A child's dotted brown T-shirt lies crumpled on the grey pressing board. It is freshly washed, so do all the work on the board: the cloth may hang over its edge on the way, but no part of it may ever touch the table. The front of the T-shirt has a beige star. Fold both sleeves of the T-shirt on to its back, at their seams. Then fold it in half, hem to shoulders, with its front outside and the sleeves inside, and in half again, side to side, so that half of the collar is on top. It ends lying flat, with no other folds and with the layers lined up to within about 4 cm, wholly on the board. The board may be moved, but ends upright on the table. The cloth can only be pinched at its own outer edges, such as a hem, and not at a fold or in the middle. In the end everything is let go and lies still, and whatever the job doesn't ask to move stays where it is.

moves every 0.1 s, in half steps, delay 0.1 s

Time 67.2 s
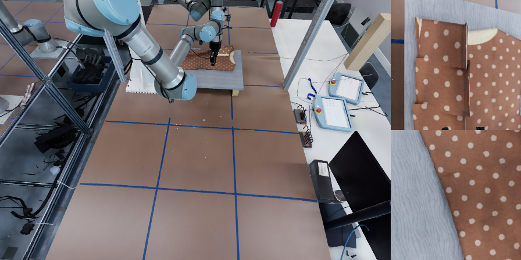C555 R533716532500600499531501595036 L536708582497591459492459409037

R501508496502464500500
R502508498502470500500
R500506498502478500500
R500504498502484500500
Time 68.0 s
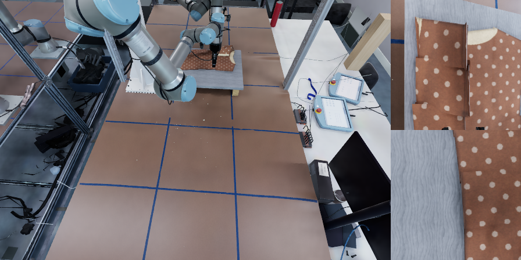C555 R533717532500600500510500600036 L536708582497591459492459409037

hold
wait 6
R496506502 L494506497498496500500
R492510503 L487510494496494499500
R491514505 L483516490494494497500
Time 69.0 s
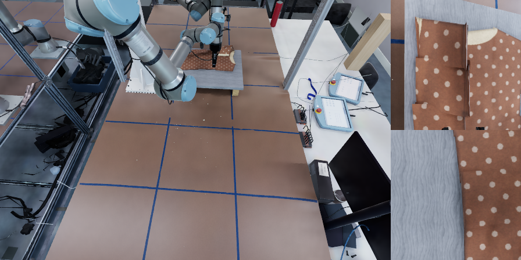C555 R534717532500600500510500600036 L536708581497591459492459409037

R489518507 L478518489494494497500
R489518506 L480518488493494495500
R491520505 L480518488493494495500
R490518503 L482516488494494497500
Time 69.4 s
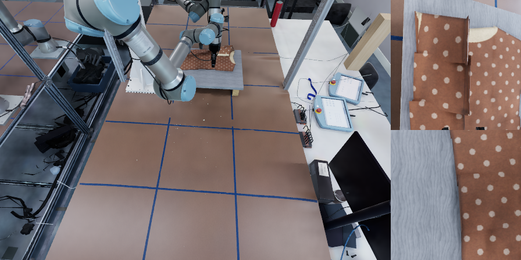C555 R532719533500600500509500600036 L534710580500590457495457410037

R492518501 L483514490494494497500
R492516501 L485514490494496497500
R492516501 L485512492496496497500
R494514501 L487512492496496499500
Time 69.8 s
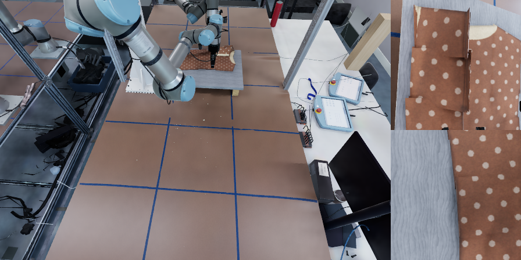C555 R531720534500600500509500600036 L532711579502589454496454411037

R494512501 L489510493
R496512499 L491508493
R498512498 L493508495
R499514496 L495510495
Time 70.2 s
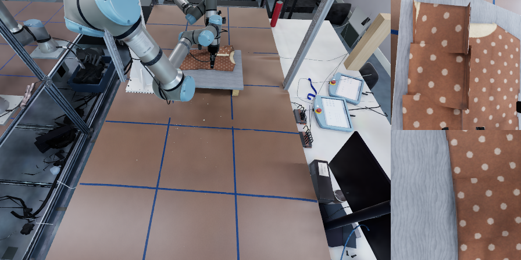C555 R531721534500600500509500600036 L531712578504588453497453412037

R499514496 L498512496
R499514496 L499512496
R499514496 L499510496
R499512496 L499510494
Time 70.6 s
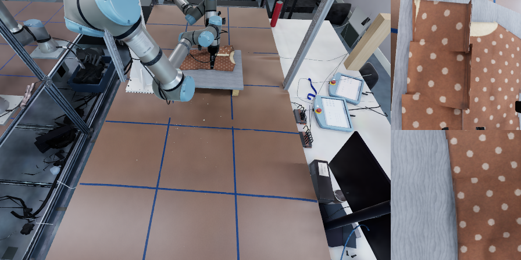C555 R531723534500600500509500600036 L530713578504588453497453412037

R499512496 L499510494
R499510496 L499508494
R499512496 L499508494
R499512496 L499508494
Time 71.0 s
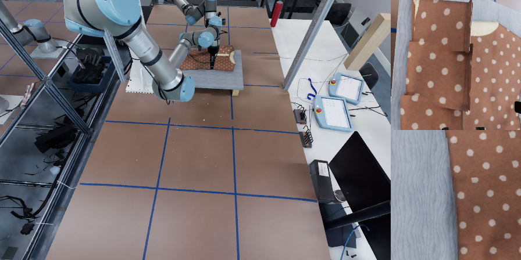C555 R531724534500600500509500600036 L531714578504588453497453412037

R499512496 L497508494
R499512496 L498508496
R499510496 L498508496
R499510496 L499508496
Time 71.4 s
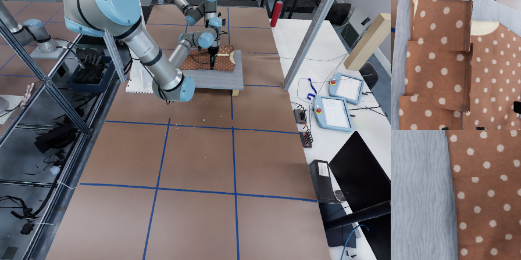C555 R531724534500600500509500600036 L531715577504588453497453412037

R499508496 L499506496
R499508496 L499504496
R499506496500498500463 L498504496500500500463
R499506496500498500463 L498502496500500500463
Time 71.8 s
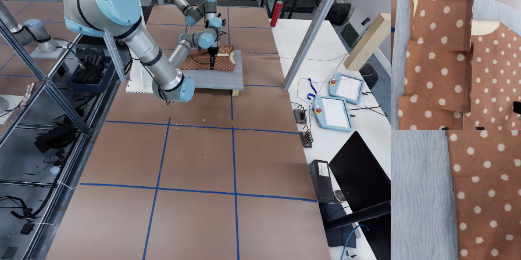C555 R531725534500600500509500600036 L531716577504588453497453412037

R499504496500498500463 L498502498500500500463
R498504496
R500502498500500500475 L500502500500500500477
R498500498500500502488 L500500500500500500488
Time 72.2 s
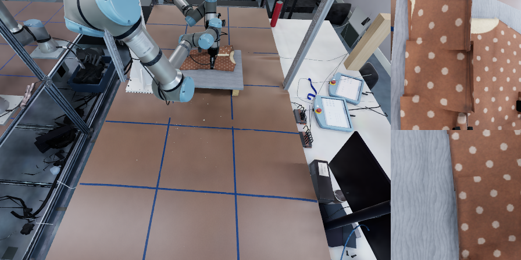C555 R531726534500600500509500600012 L530716577504588453497453412012

R498500500500500500488 L500500500500500500488
R498498500500500500488 L500500500500500500488
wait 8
R501500490 L500488502498502500490
R499498478 L500478502494504503490
R498498466 L501466504492506503490
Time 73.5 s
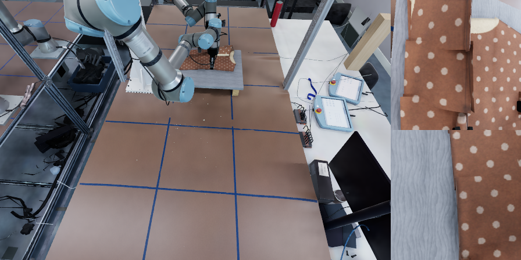C555 R530726533500600500509500600012 L530716577503588453497453412012

R498496456 L503458506490508503490
R500496450 L503456508488508504490
R500494450 L503456508489508506490
R500496450 L502464512489508506490
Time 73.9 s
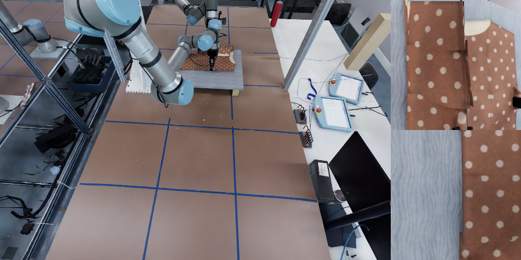C555 R530725529500600500508500600012 L530711577501586449495450414012

R499498448 L502476516491506505490
R499498448 L503484520490506503490
R499498448 L503488522490504503490
R500498450 L503492522490504503490
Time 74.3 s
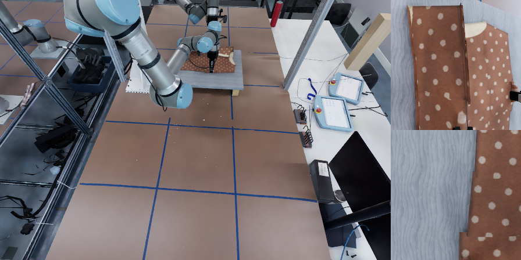C555 R529725523500600500508500600012 L530708578497584446494446416012

R500500454 L505494522490504503490
R501500458 L505494520492504503490
R499500462 L504500516492502501490
R499500464 L502506514494502501490
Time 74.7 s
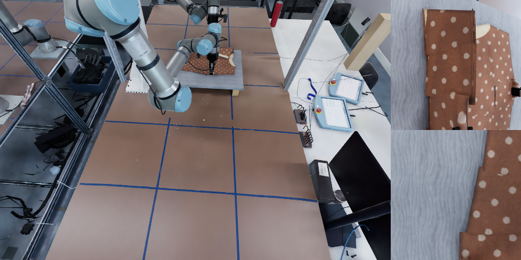C555 R529725518500600500508500600012 L531707580495582442493442419012

R500498466 L502510512494500501490
R500498470 L501512510
R500498472 L503514508494500501490
R501498474 L503512508
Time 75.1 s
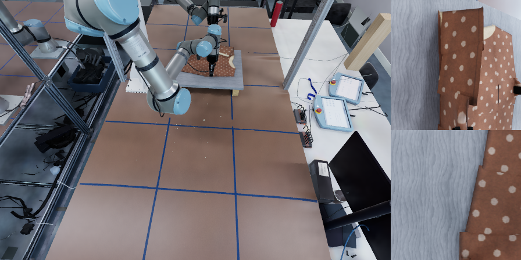C555 R528725515500600500508500600012 L531708581495580440493440420012

R501500476 L501512506
R501500478 L501512506496500501490
R503500479 L501510504
R504500481 L499510504
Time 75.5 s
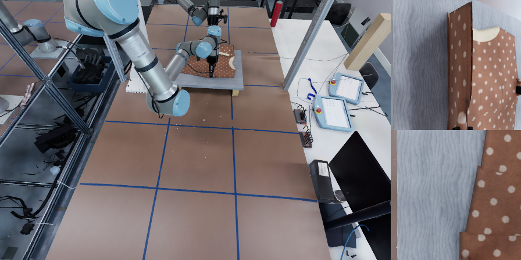C555 R528725512500600500508500600012 L531709582495579439493439421012

R502498484 L499510504496500501490
R502498486 L499508504
R502498488 L501508504
R502498488 L501508504
